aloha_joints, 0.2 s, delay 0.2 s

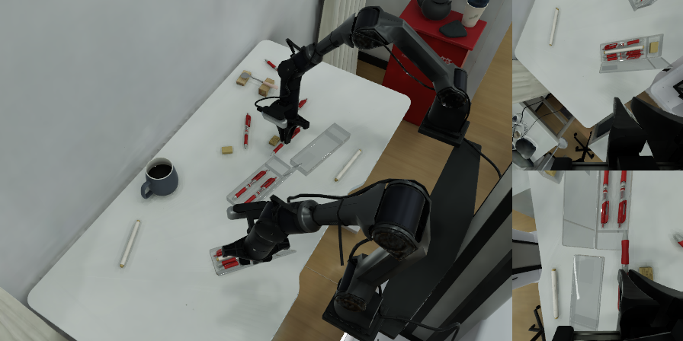R joints 14 143 -88 31 47 -87, 381 -119 62, -15 34 -93, 97 -15 -21, 10. L joints 9 76 -30 2 31 52, 234 338 218, 25 3 -97, -70 -68 -21, 23. Camera -26 742 1232, 30 -50 -82, -86 -51 0
[0.156, 1.320, -0.527, 0.028, 0.548, 0.910, 0.23, 0.242, 2.499, -1.539, 0.533, 0.816, -1.522, 0.10]

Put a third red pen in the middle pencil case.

[0.156, 1.320, -0.527, 0.028, 0.548, 0.910, 0.24, 0.371, 2.597, -1.794, 0.514, 0.939, -1.277, 0.00]
